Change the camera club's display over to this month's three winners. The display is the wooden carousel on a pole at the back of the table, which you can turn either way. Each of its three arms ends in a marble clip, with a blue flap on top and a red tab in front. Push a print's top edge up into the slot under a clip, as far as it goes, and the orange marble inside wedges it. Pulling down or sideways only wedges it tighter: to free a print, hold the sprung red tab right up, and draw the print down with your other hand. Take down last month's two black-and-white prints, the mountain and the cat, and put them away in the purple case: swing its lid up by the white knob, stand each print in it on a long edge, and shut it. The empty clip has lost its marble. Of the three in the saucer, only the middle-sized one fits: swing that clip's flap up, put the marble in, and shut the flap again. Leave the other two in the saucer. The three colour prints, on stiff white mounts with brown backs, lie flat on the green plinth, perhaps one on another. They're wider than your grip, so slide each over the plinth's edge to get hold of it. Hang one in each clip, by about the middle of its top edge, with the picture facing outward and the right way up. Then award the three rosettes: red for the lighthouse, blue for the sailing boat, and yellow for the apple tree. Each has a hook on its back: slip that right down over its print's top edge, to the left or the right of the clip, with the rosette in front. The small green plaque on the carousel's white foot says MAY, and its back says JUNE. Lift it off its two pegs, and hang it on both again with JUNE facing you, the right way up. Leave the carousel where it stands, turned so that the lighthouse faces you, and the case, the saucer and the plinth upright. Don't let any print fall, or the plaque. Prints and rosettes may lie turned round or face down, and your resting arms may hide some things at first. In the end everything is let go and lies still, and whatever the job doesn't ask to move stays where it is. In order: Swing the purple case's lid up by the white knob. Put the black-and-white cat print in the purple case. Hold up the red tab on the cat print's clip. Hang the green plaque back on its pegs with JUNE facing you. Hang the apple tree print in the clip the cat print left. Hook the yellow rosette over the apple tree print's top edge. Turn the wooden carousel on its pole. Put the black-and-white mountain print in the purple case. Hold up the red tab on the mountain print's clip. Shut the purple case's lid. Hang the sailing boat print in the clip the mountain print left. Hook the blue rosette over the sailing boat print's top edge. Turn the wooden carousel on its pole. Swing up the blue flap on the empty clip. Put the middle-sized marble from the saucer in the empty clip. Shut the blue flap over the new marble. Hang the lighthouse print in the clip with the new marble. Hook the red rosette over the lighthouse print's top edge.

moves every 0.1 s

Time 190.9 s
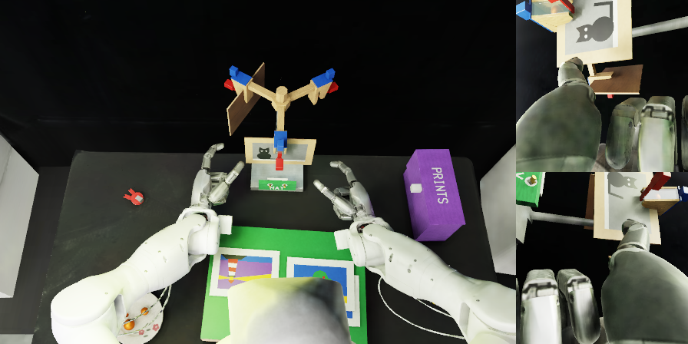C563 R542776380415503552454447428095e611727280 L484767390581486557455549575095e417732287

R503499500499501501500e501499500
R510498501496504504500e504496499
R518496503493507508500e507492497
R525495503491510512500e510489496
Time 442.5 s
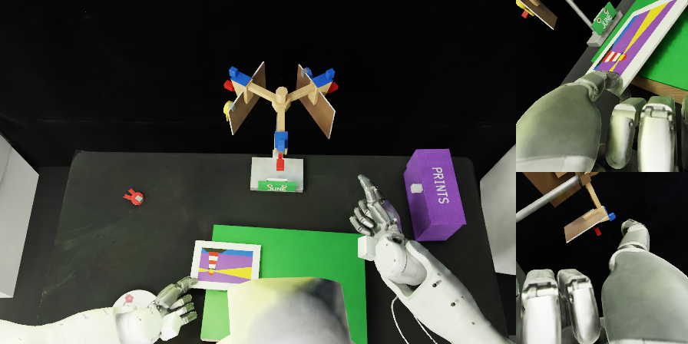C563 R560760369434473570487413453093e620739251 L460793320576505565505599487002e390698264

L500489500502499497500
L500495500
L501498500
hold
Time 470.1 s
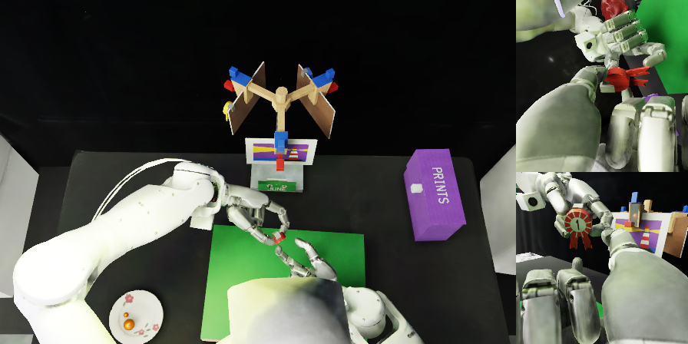C563 R515757327443447563573432510045e601758225 L509750333550543425553553566032e414694296

R489490472485496513500e497498479
R494494484492498508500e499498488
R498498494497499502500e500499496
hold
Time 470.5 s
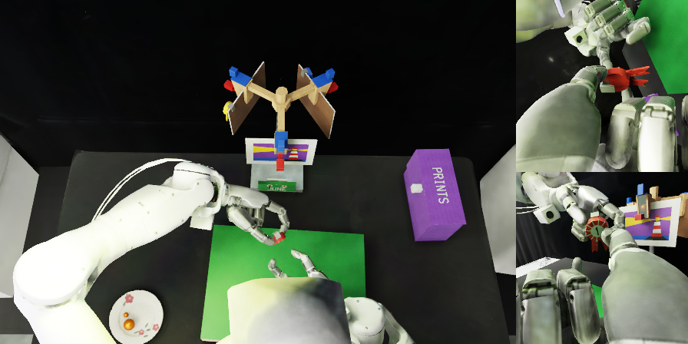C563 R513755321446449568579441519045e600758220 L509750333550543425553553566032e414694296

hold
hold
hold
R497496510e491507506
R492486528500500501500e476517520
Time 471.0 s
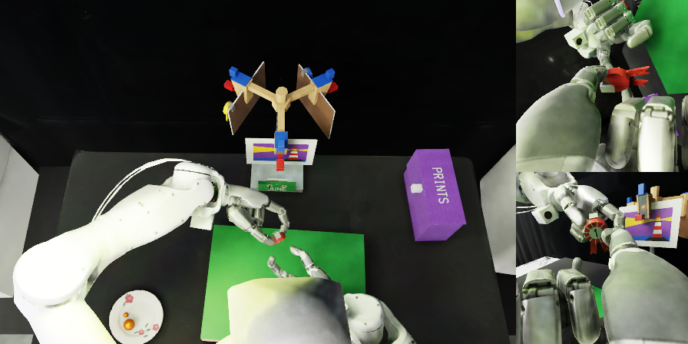C563 R512754325446450568579441519045e598759221 L509750333550543425553553566032e414694296

R491482531e474517524
R495490515e487508512
R499498503
hold
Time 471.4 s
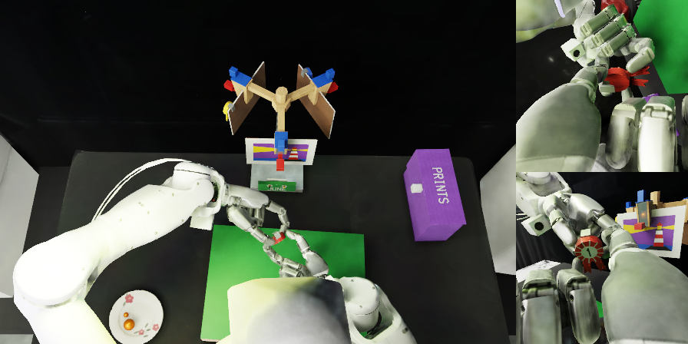C563 R511750330447449567579442519045e592763227 L509750333550543425553553566032e414694296

hold
hold
R500499500499499501472
R500499499498499501472
R500500499499499500489e510496506
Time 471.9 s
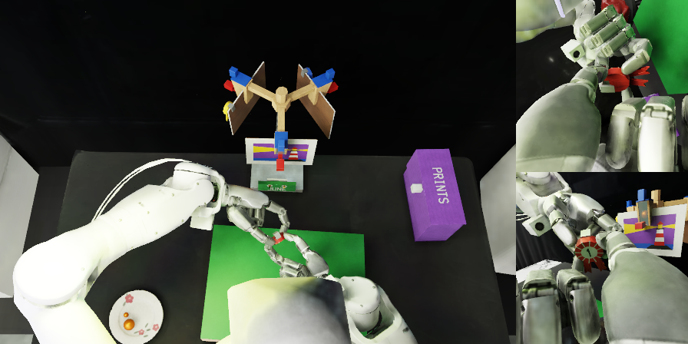C563 R511750330446450568579443520032e592763227 L509750333550543425553553566032e414694296

R500500500500499500489e510496506
R500500500500500500489
hold
hold
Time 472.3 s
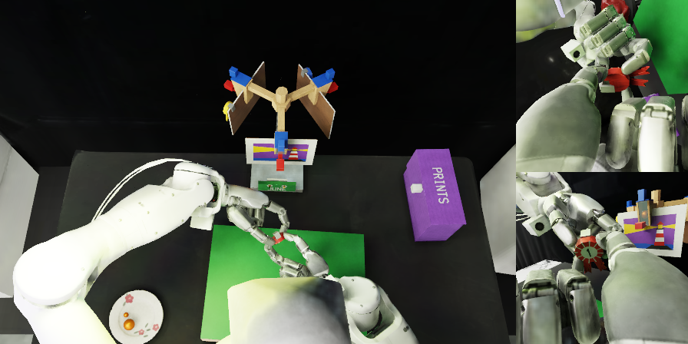C563 R511750330446449568579443520032e594763228 L509750333550543425553553566032e414694296

hold
hold
hold
hold
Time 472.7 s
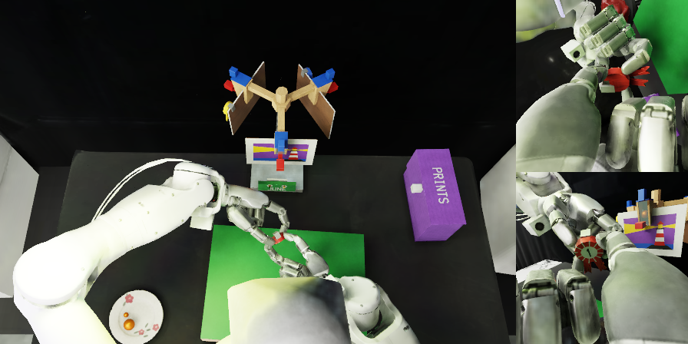C563 R511750330446450568579443520032e594762228 L509750333550543425553553566032e414694296

L500500500500500500520
L500500500500500500520
L500500500500500500512
hold
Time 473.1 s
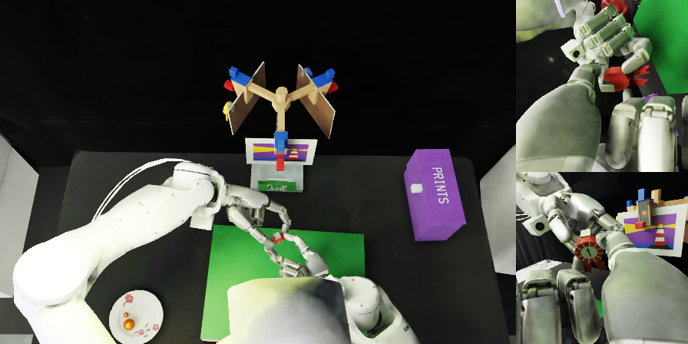C563 R510750330446450568579443520032e594762228 L509750333550543425553553566047e414694296

hold
hold
L491495508e499500499
L473486523e497501498
L469485524e496501497
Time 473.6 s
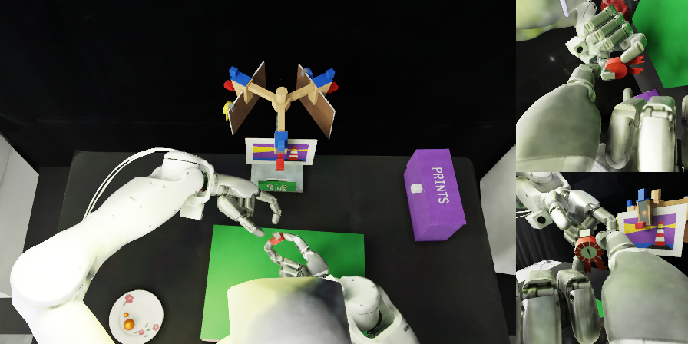C563 R510750330446450568579443520032e594762228 L502746339550544425553553566047e414694295

L484493511e498501499
L497499501
hold
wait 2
R498497500500499500490e503499504
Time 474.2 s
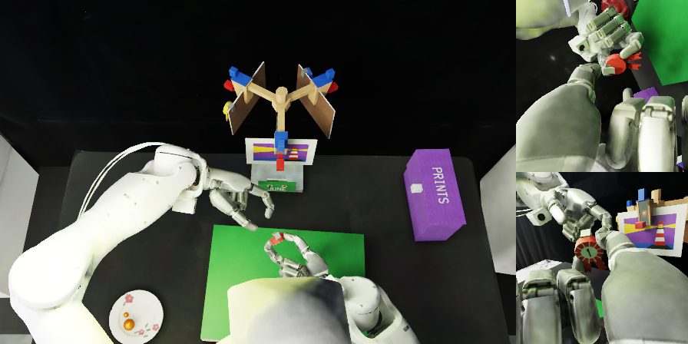C563 R510750330446450567579443520032e596762229 L500745340550544425553553566047e413694295

R495491502502498501490e512495515
R493487504505497501490e522489527
R495486506505497499490e530481536
R501489511504499498490e536472541
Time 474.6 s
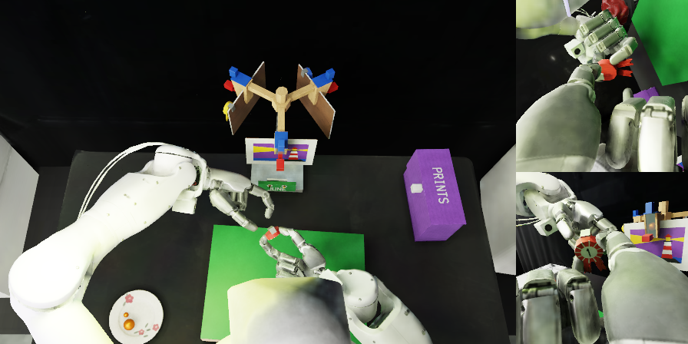C563 R508744332444446563579442520032e605755240 L500745340550544425553553566047e413694295

R512495518502503497490e538464540
R526500525499507495490e537457534
R540503531498511494490e534453526
R550504534498515494490e529454517
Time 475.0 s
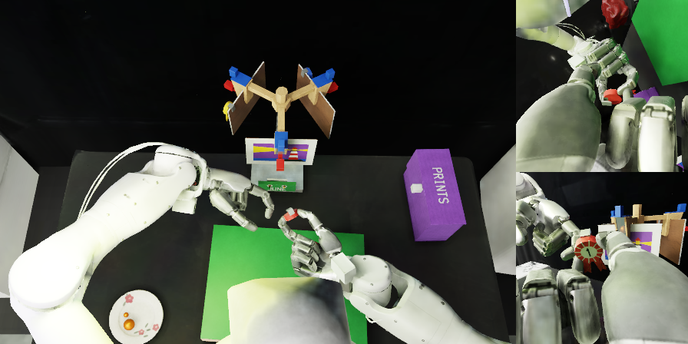C563 R521745344450450571577437511032e620738254 L500745340550543425553553566047e413694295

R553503531498516494490e523459508
R547501524498514495490e516469503
R531500515499509497490e509482500
R511500506500504499490e503494500
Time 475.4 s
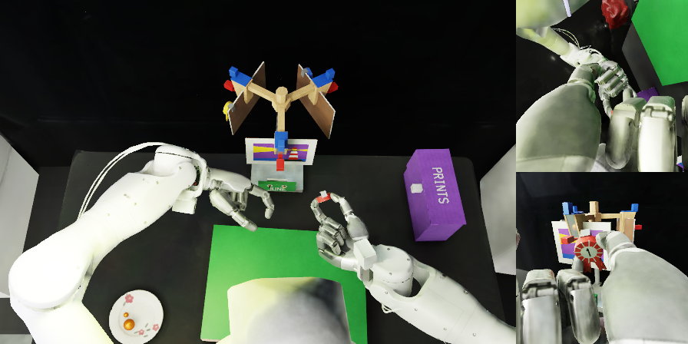C563 R538745353460455580574433499032e626726255 L500745340550543425553553566047e413694295

hold
hold
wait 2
R499499501499500501490e500500501
R499498506498501503490e498500506
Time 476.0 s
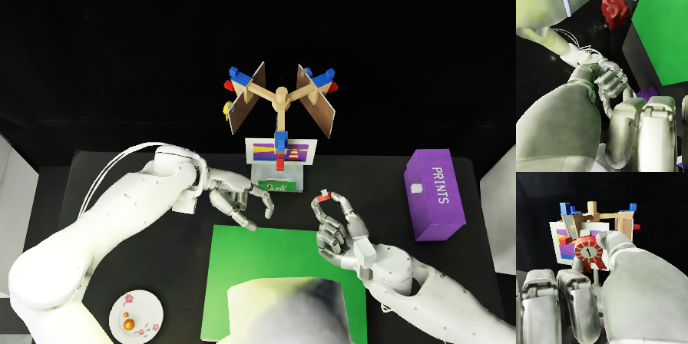C563 R538745353461455580575434499032e626726256 L500745340550543425553553566047e413694295

R497498512496503504490e496500512
R495496517495504506490e493499518
R492495521493505507490e491497522
R490495524491506507490e489495527
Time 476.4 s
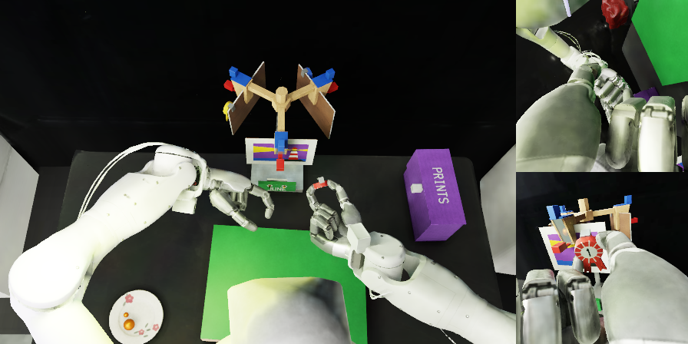C563 R535744361471460587581441500032e623725264 L500745340550543425553553566047e413694295

R488495525491505506490e488491530
R487495526490505505490e487486531
R486494525489506504490e485482532
R487493523489506502490e484478531
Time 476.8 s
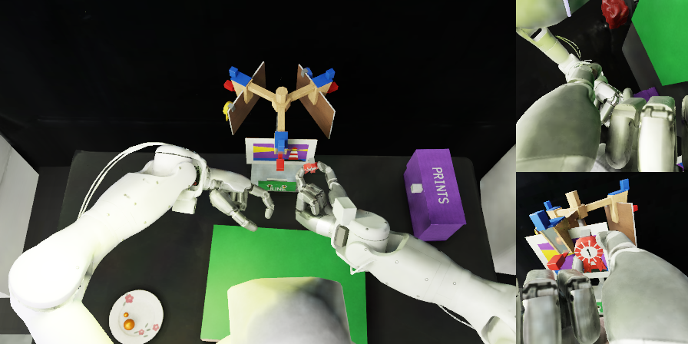C563 R530742372482474595585447502032e617719277 L500745340550543425553553566047e413694295

R489494522489506500490e484474529
R491494520490507498490e483472526
R494493517491507497490e484470523
R497492514492506497490e486470518
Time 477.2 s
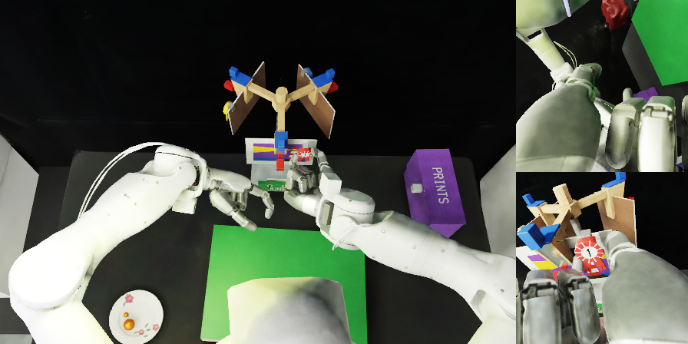C563 R527740380491489599584445501032e611707288 L500745340550543425553553566047e413694295

R500491512494506496490e487473514
R502492509495505496490e489477510
R502494507496504498490e492483506
R501497504498502499490e495490504
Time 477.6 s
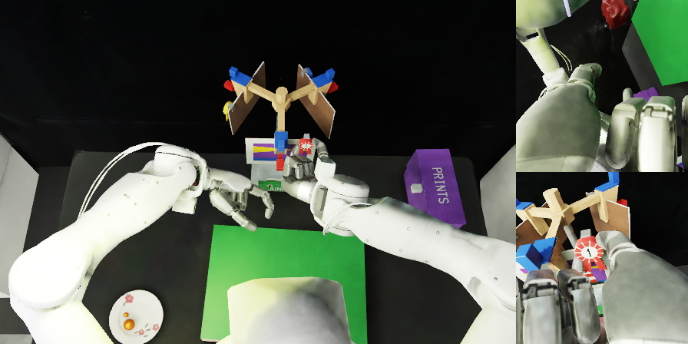C563 R528738384498496600581442499032e607698292 L500745340550543425553553566047e413694295

Re498496501
hold
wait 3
R501500503499504499490
R501501505499508499490
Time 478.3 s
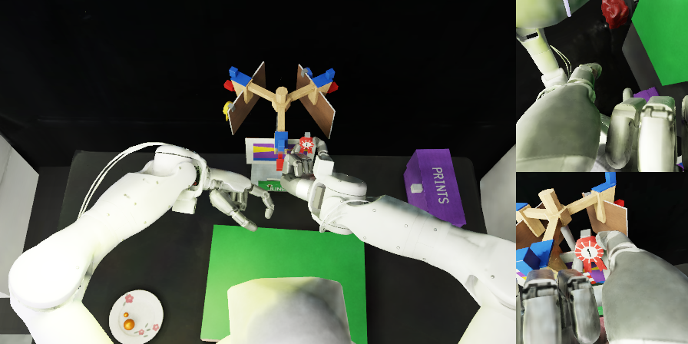C563 R528738385502497600581441496032e605697293 L500745340550543425553553566047e413694295

R500501503500505500490
R500503500
R501504500
R500504500
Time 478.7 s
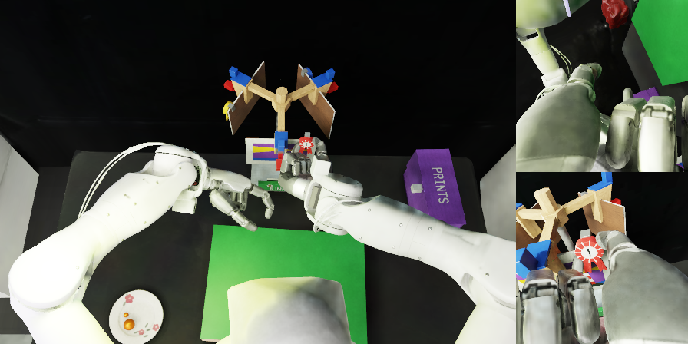C563 R528739385505497600581441494032e604698294 L500745340550543425553553566047e413694295

R500503500
R500503500
R500504500
R500504500
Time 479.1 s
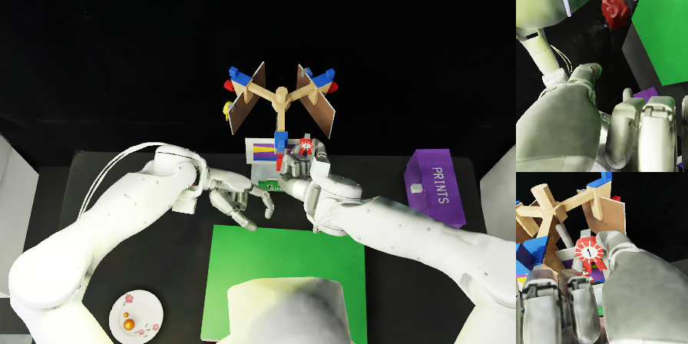C563 R528740385505497600581441494032e604699294 L500745340550543425553553566047e413694295

R500502500
R500502500
R500503500
R500503500
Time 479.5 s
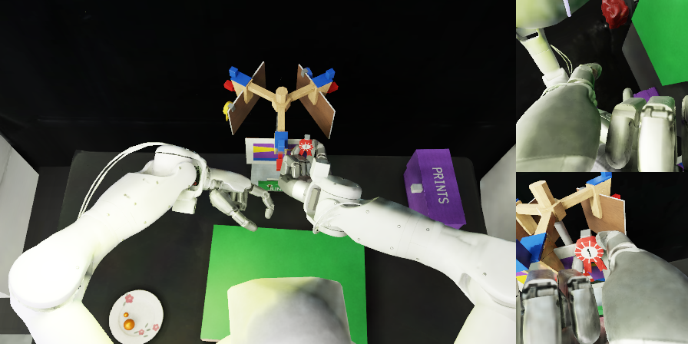C563 R528741385505497600581441494032e604699294 L500745340550543425553553566047e413694295

R500503500
R500503500
R500503500
R500503500
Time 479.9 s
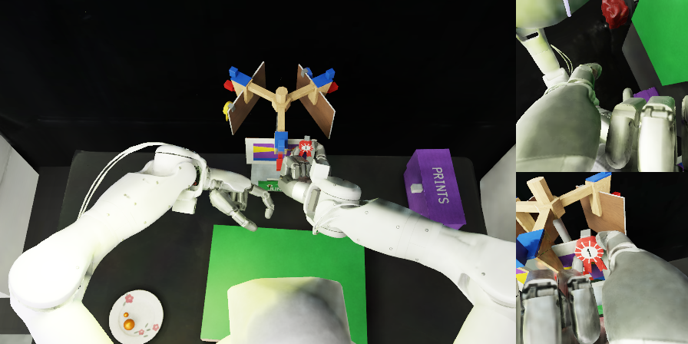C563 R528743385505497600581441494032e603700294 L500745340550543425553553566047e413694295

R500503500
hold
hold
hold
hold
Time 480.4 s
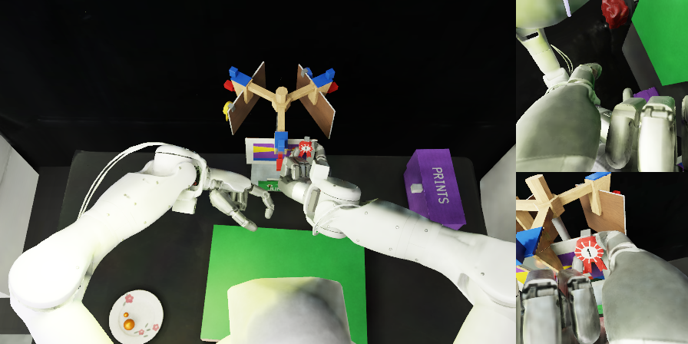C563 R528743385505497600581441494032e603700294 L500745340550543425553553566047e413694295

R500500500500500500516
R500500500500500500516
R500500500500500500509
hold
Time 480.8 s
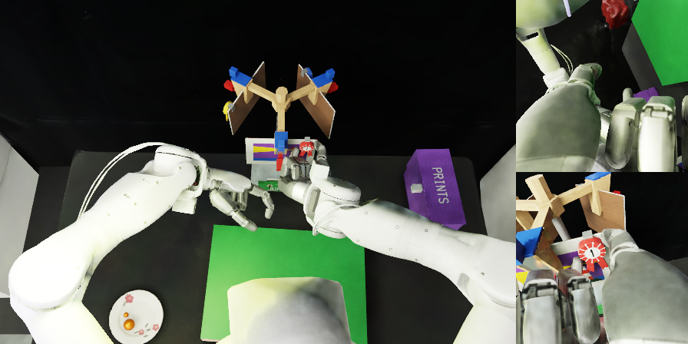C563 R528743385505497600581441494043e604700294 L500745340550543425553553566047e413694295

hold
hold
R501500491e505499497
R504499470e515498489
R508497455e523497483
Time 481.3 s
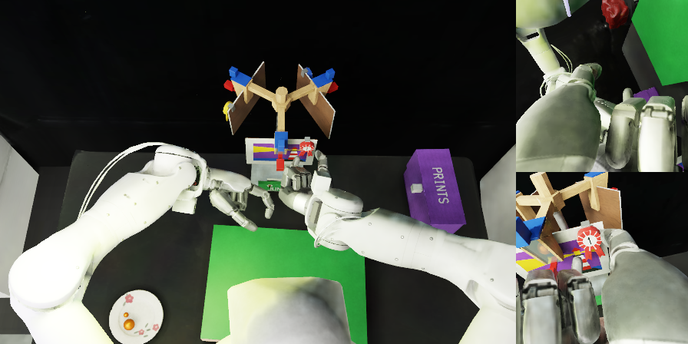C563 R529743376505497600581441495043e607700292 L500745340550543425553553566047e413694295

R507497463e518498486
R504499485e508499494
R502500498
hold
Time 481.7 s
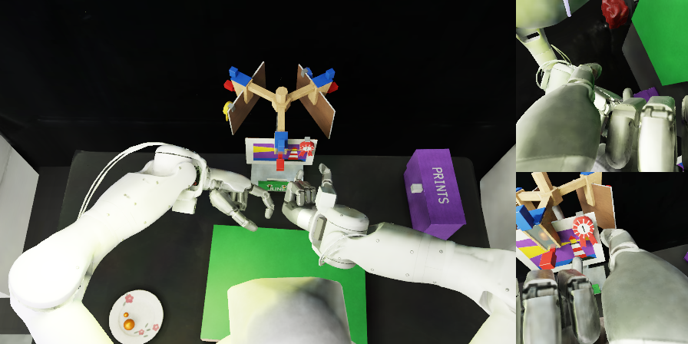C563 R530743370505497600581441494043e611699289 L500745340550543425553553566047e413694295

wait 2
R501499500501498498500e501497499
R501498500503493492500e502491498
R502498499505488484500e503483496
R507499497506484478500e505476494
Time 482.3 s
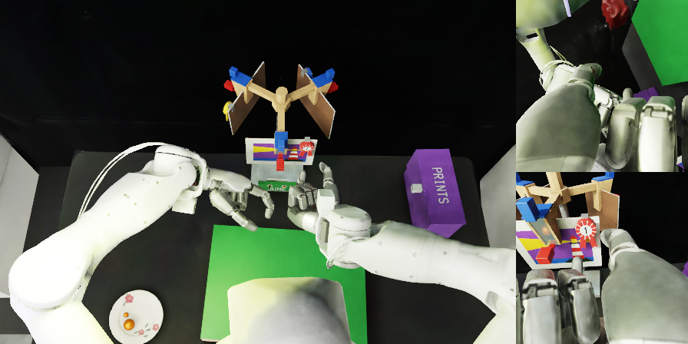C563 R531742369490492599569428501043e612693287 L500745340550543425553553566047e413694295

R514502495506482473500e507471490
R523506494505482469500e507469487
R532510493502483467500e507469485
R541511493500487467500e507471483
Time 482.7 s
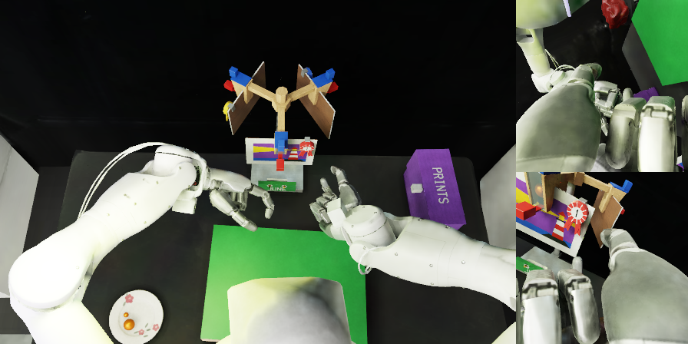C563 R542746366461499592526404510043e615681282 L500745340550543425553553566047e413694295

R546511492498491470500e506475482
R544509492497494474500e506480483
R536506494498496480500e504486487
R523503497499498489500e503492492
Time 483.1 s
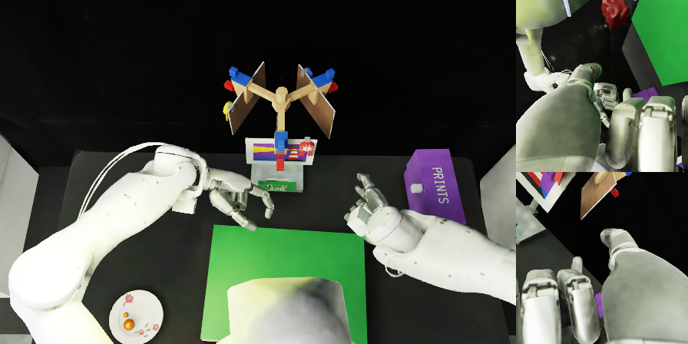C563 R559749363456517588491401514043e617673276 L500745340550543425553553566047e413694295

R509501499499500496500e501497497
hold
hold
hold
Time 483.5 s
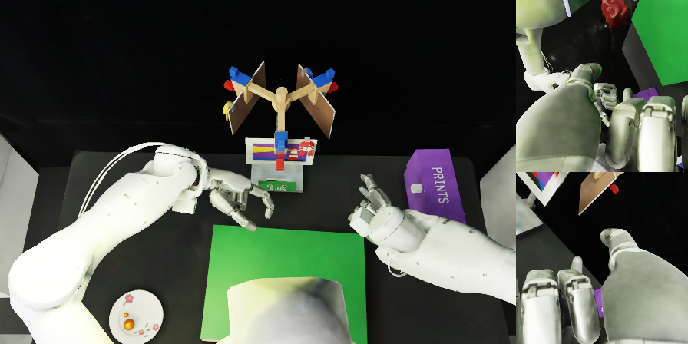C563 R560750363457518588489402515043e617672275 L500745340550543425553553566047e413694295

hold
hold
hold
hold
